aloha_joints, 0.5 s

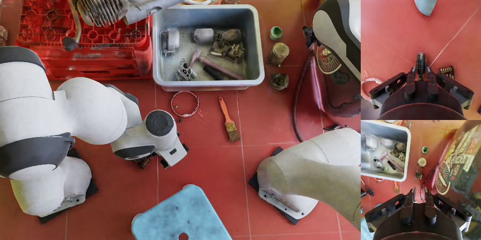R joints -24 -43 -25 -149 -17 108 -48, 339 -396 323, 0 1 -100, 21 -98 -1, 24. L joints -10 4 -4 -169 2 172 23, 96 42 24, 0 0 -100, -61 79 0, 29. Camera -138 11 1185, 28 -3 -96, -1 -100 2
[-0.171, 0.063, -0.063, -2.942, 0.037, 3.002, 0.399, 0.34, -0.423, -0.749, -0.438, -2.597, -0.303, 1.878, -0.846, 0.29]

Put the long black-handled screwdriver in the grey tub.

[-0.166, -0.067, -0.079, -2.964, -0.017, 2.894, 0.442, 0.00, -0.423, -0.749, -0.438, -2.597, -0.303, 1.878, -0.846, 0.29]
